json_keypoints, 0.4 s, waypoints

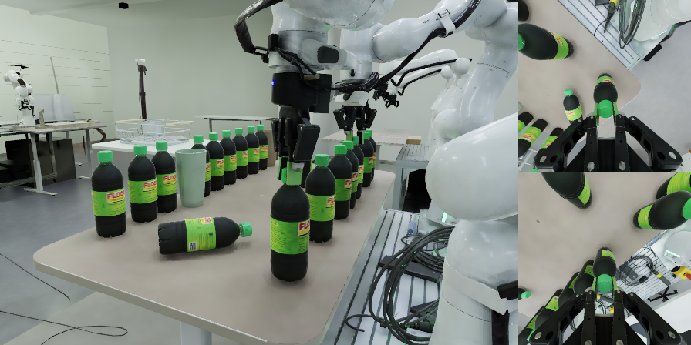R 291 -98 187, -4 4 -100, -70 -71 0, 31. L 296 427 185, 2 3 -100, -69 73 0, 31. Camera 98 962 315, 42 -88 -22, -90 -43 1
{"right": {"points": [295.6, -102.1, 306.5, 308.5, -79.7, 186.7, 273.0, -115.9, 186.8]}, "left": {"points": [293.2, 424.1, 304.5, 278.5, 445.7, 184.7, 313.3, 408.8, 184.5]}}

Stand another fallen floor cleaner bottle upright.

{"right": {"points": [296.2, -101.3, 303.8, 299.1, -89.9, 184.0, 285.0, -104.2, 184.0]}, "left": {"points": [293.6, 423.1, 301.5, 290.2, 432.8, 181.5, 303.9, 418.1, 181.6]}}
